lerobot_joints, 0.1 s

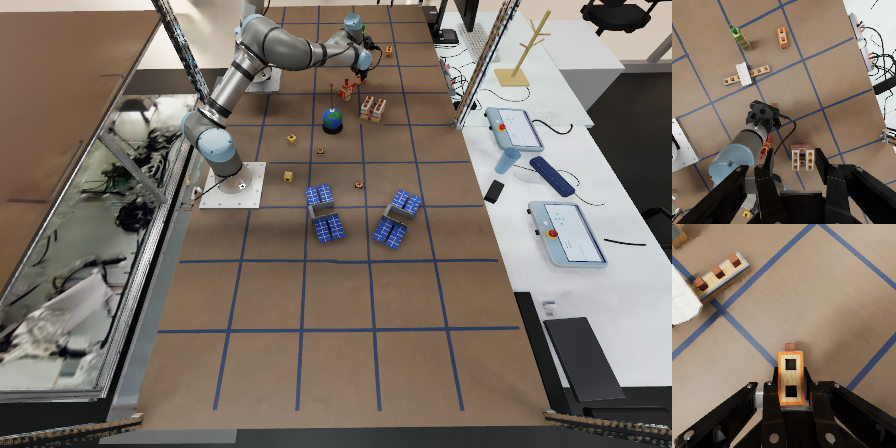R joints 133 -32 55 -128 -90 -2, 564 325 34, 18 18 -97, 70 -71 0, 32. L joints -86 -111 -59 -100 90 -64, 645 282 397, 0 0 -100, 92 -38 0, 55. Camera 434 -1131 991, -1 49 -87, 100 -1 -1
{"right_j1.pos": 133.2, "right_j2.pos": -32.4, "right_j3.pos": 55.2, "right_j4.pos": -127.6, "right_j5.pos": -90.3, "right_j6.pos": -1.9, "right_grip.pos": 36, "left_j1.pos": -86.0, "left_j2.pos": -110.9, "left_j3.pos": -58.7, "left_j4.pos": -100.4, "left_j5.pos": 89.6, "left_j6.pos": -63.5, "left_grip.pos": 62}

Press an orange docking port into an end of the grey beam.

{"right_j1.pos": 133.3, "right_j2.pos": -34.4, "right_j3.pos": 54.0, "right_j4.pos": -124.2, "right_j5.pos": -90.3, "right_j6.pos": -1.9, "right_grip.pos": 0, "left_j1.pos": -86.0, "left_j2.pos": -110.9, "left_j3.pos": -58.7, "left_j4.pos": -100.4, "left_j5.pos": 89.6, "left_j6.pos": -63.5, "left_grip.pos": 63}
